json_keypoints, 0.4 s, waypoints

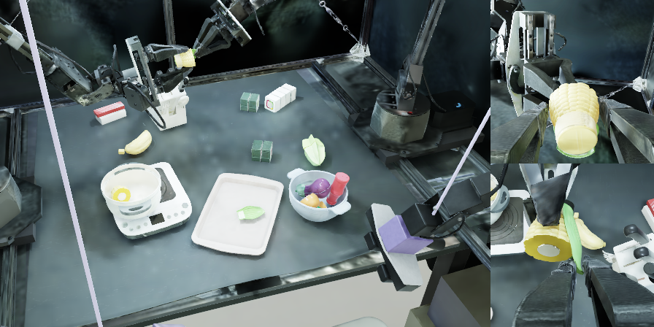R 135 -11 247, -4 83 -55, 100 6 3, 4. L 109 21 245, 0 -99 15, -7 -15 -99, 34. Camera -857 203 744, 74 -24 -62, -31 -95 0
{"right": {"points": [139.7, -110.8, 312.9, 123.7, -11.4, 246.5, 147.2, -10.0, 247.1]}, "left": {"points": [109.7, 140.1, 227.3, 107.5, 17.5, 218.4, 111.4, 25.3, 271.3]}}

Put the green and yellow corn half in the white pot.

{"right": {"points": [147.3, -120.6, 298.0, 126.7, -30.7, 220.6, 146.6, -28.9, 219.9]}, "left": {"points": [110.6, 140.7, 228.2, 110.2, 20.6, 237.0, 111.6, 23.7, 256.7]}}
